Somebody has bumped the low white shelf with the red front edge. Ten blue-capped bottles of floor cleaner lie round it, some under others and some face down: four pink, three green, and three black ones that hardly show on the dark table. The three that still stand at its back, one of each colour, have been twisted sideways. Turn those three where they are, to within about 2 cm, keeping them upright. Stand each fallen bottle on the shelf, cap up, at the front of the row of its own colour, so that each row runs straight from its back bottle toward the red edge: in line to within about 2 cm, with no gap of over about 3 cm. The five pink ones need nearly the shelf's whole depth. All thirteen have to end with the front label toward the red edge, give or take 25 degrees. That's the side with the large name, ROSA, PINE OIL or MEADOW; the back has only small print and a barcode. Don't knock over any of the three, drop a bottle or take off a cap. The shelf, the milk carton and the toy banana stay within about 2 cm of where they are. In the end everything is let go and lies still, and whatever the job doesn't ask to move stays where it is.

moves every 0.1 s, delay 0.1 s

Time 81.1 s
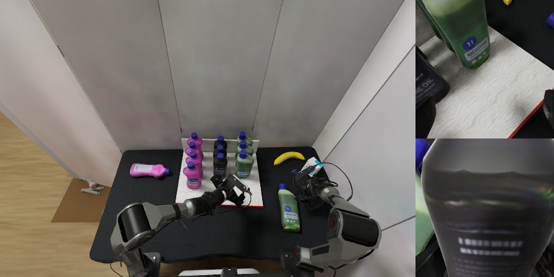C550 R620722357522590537581462545070 L527699346554563555563512424099

R455456561536468493490 L454486434515546489500
R445454556535467498490 L455489432520544486500
R433453543533466503490 L461488440523536483500
R424453532531465507490 L467487447523529481500
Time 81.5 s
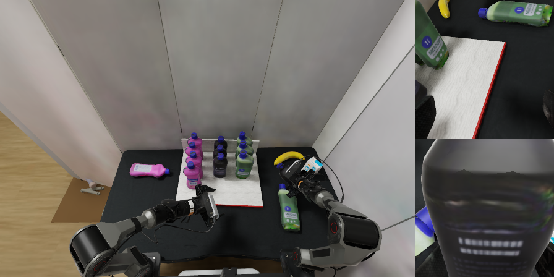C550 R605717369505575566561446557070 L509698325582549531523522405099

R414457516527464511490 L477487460520521484500
R409461504523464514490 L483487470518515486500
R408465492518466516490 L491489482513509491500
R409468485515467517490 L496491489508506494500
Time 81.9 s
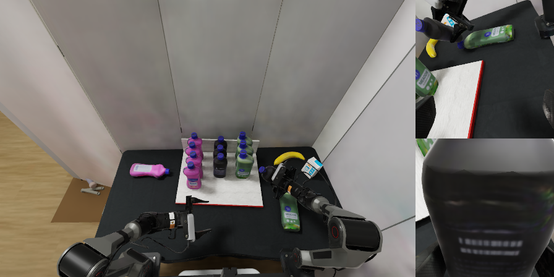C550 R578714367469563572544443569070 L502696314592532522509537408099

R412470477511469518490 L499493495504503496500
R414471471508470518490 L500494497503502497500
R418475463505471518490 L501496498
R421478457503471518490 L501496498
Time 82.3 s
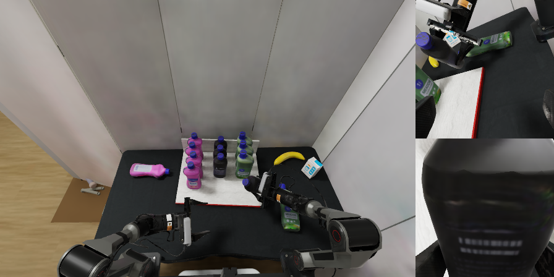C550 R552712354439555557527447581070 L502695313593529521508540409099

R425480452501471518490 L501497498
R427480449499471518490 L501498499
R433478451498473518490 L500498499
R438477453497475517490
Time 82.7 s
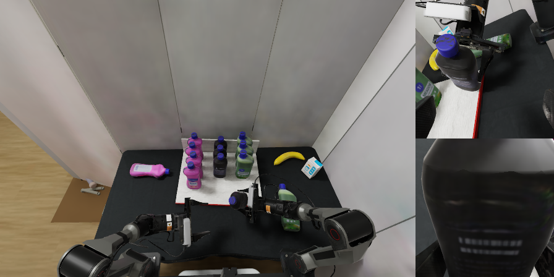C550 R531713335418550529505456590070 L502695312594528520507541409099

R449477462498480516490
R457476469499484515490
R466475481501489513490
R472474490502492513490
